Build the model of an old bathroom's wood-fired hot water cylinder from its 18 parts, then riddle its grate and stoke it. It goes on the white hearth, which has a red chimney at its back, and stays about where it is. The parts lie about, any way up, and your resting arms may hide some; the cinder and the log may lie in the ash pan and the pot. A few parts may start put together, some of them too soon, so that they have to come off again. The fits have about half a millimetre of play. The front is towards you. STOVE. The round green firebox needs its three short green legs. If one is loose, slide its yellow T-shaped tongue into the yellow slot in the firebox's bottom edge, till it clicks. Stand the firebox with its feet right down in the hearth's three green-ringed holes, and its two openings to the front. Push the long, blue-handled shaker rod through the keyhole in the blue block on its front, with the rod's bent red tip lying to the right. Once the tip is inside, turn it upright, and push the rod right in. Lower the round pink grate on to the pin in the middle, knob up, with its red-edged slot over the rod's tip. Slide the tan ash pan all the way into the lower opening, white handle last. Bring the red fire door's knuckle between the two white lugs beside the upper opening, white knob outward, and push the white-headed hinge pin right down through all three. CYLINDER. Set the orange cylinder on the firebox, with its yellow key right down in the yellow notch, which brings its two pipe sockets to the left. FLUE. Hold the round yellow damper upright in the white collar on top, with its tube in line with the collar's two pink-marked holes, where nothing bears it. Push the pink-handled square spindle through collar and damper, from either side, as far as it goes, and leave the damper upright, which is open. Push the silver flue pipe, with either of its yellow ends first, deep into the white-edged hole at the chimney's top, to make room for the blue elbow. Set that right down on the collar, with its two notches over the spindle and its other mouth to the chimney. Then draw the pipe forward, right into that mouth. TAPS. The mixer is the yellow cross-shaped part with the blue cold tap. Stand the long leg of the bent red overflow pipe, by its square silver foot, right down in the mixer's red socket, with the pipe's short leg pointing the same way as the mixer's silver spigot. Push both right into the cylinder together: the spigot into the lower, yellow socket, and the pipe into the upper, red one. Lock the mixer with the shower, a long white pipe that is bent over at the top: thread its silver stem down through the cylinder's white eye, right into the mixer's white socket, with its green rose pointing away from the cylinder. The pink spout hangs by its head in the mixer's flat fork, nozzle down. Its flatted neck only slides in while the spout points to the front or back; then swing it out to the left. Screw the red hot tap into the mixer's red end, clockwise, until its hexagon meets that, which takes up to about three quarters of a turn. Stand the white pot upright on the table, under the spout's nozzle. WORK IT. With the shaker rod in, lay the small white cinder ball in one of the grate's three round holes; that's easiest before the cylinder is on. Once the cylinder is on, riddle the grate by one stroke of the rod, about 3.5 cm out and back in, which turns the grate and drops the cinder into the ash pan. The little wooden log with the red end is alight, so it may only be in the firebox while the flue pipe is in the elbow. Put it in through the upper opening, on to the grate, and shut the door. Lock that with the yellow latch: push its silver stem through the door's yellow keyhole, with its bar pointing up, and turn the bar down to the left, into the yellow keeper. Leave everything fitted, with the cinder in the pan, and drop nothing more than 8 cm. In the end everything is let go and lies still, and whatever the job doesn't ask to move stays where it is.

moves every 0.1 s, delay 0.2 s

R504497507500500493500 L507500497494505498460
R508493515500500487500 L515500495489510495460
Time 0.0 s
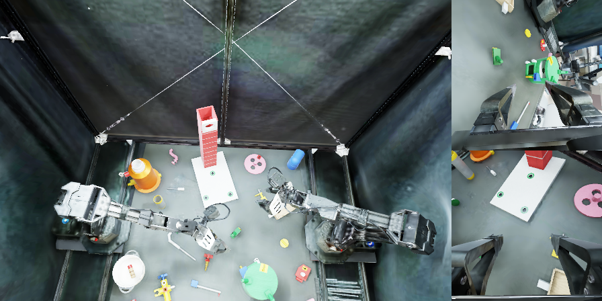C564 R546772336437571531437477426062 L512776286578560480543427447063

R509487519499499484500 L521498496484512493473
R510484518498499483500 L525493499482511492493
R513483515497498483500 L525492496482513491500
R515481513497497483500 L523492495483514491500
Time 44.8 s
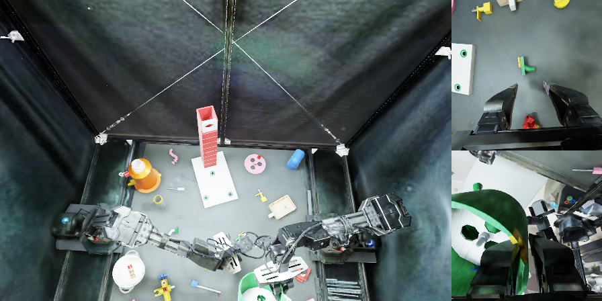C564 R549728244501579439405482475004 L521796289537587533547514413055

L503496503
L503495503
L503496503
L503496502
L502497501
L502497501
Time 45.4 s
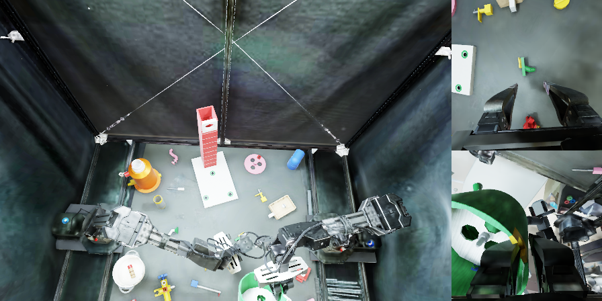C564 R549728244501579439405482475004 L522795289537587534547514413055

L502497501
L502497501
L501497501
hold
L500498499
L500498499
L501498500
L501498500
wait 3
L505506504501498500494
L509513508501495500494
L510518511501494501500
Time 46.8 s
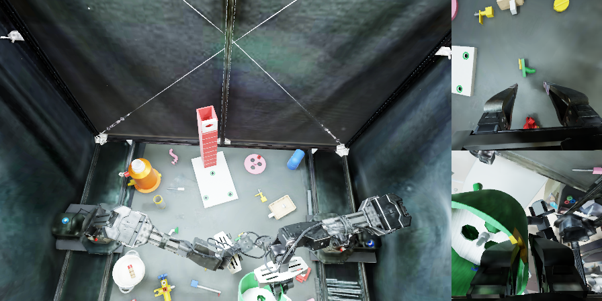C564 R549728244501579439405481475004 L523795290538586534547514413054

L508518509500496501500
L505516507
L504514504
L503512503
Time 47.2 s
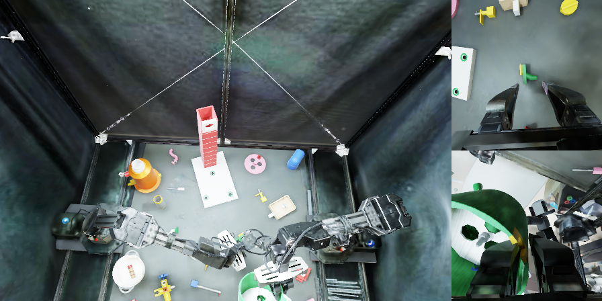C564 R549728244501579439405481475004 L526799293536586536551515415050

L502511503
L502511502
L502512503
L501510502
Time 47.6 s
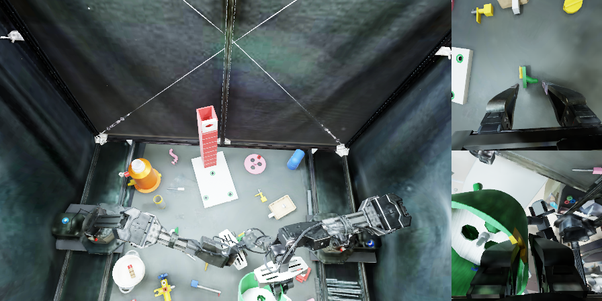C564 R549728244501579439405481475004 L527801294536586536551515415050

L500505501
L499503499
L498503498
L498504499
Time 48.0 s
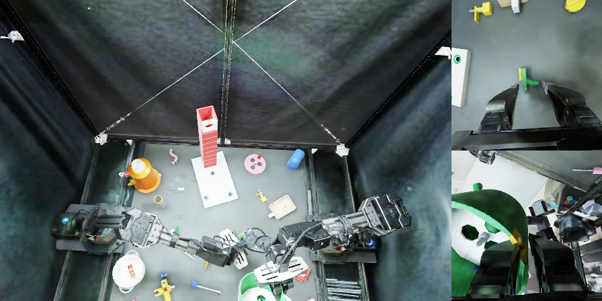C564 R549728244501579439405481475004 L528803295536586536551515415050

L499503498
L498503498
L498503498
L499503498
L499503498
L499503499
L498503499
L498503498
L499502499
L498503498
L499503498
L498504499
L497505497
L497507495
L496507496
L496507497
L497505498
L497504499
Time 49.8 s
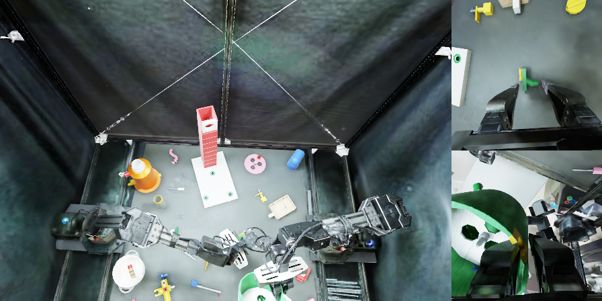C564 R549728244501579439405481475004 L528803295536586537552514416050

L498503499
L497504499
L498503498
L499503498
L498503497
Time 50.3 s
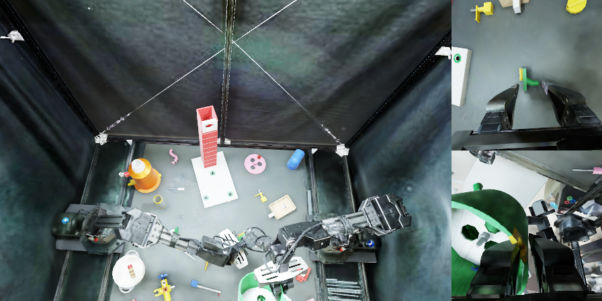C564 R549728244501579439405481475004 L528803295536586537552514416050

L498503498
L499503498
L498504498
L499503497
L499503497
L498503497
L498504498
L498503498
L498503499500500501460
L499502499501501500460
L499502498500501500465
L498505497500500501482
L497507497500500502494
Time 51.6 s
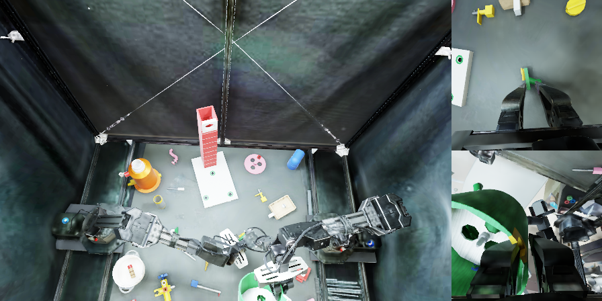C564 R549728244501579439405481475004 L528802295537585537552514416013

L496507498500500502494
L497506496499500501494
L497506496
L496507496
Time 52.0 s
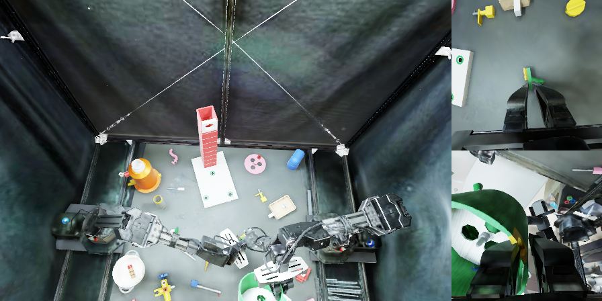C564 R549728244501579439405481475004 L528802295537585537552514416008

L496507497
L496507498
L496507498
L497506497
L496506498
L496507497
L497506498
L497506497
L496506497
L497506498
L497506497
L496507497500500502540
L496507498500500502540
L497506497499500501539
L496507497500500501519
L497505498500500501506
L496506497
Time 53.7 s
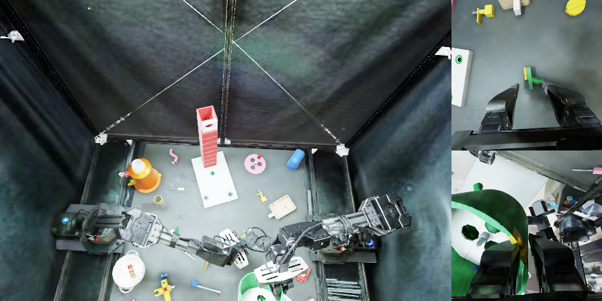C564 R549728244501579439405481475004 L528802295537585537552514416052

L496505498
L497505497
L493490493
L489476490501501500500
L487466485
L486463481
